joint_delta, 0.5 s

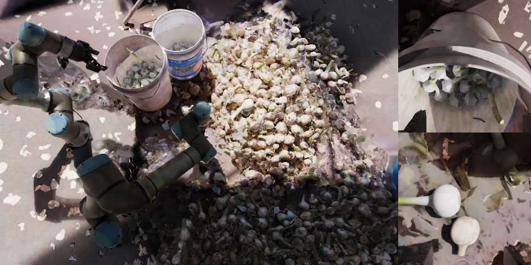R joints 98 -60 84 -114 -91 39, 641 -79 112, 0 0 -100, 49 87 0, 68. L joints 72 -126 111 -103 -83 -14, 374 361 426, 48 -2 -88, 3 100 -1, 88. Camera 448 -375 1352, 14 23 -96, 86 -52 0

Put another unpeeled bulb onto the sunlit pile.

R499527527449500498499
